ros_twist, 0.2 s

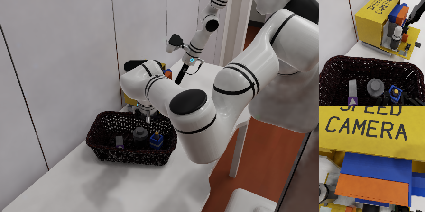R 429 -151 82, 36 10 -93, 25 -97 0, 0. L 343 183 168, 30 -51 -81, -86 -52 0, 25. Camera -50 783 731, 42 -70 -58, -86 -51 0

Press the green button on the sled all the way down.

right_twist: {linear: {x: 0.001, y: 0.002, z: -0.007}, angular: {x: 0.00, y: 0.00, z: 0.00}}
right_gripper: {position: 0.000}
left_twist: {linear: {x: 0.000, y: 0.000, z: 0.000}, angular: {x: 0.00, y: 0.00, z: 0.00}}
left_gripper: {position: 0.025}
